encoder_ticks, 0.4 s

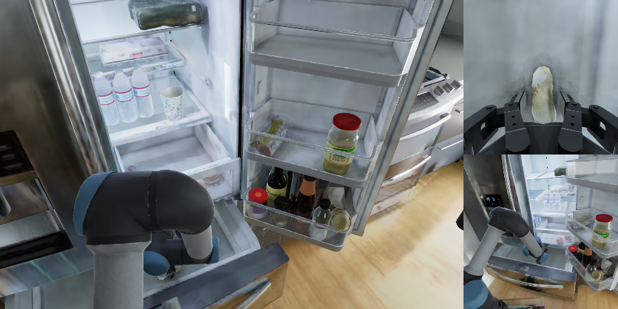R joints -202 -39 109 -160 -90 68, 573 -85 86, 0 1 -100, -100 0 0, 44. Camera -122 1 1172, 69 -34 -63, -43 -90 0
-250,1600,3290,231,1028,2823,44

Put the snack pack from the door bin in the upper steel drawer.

-252,1529,3313,280,1027,2821,43
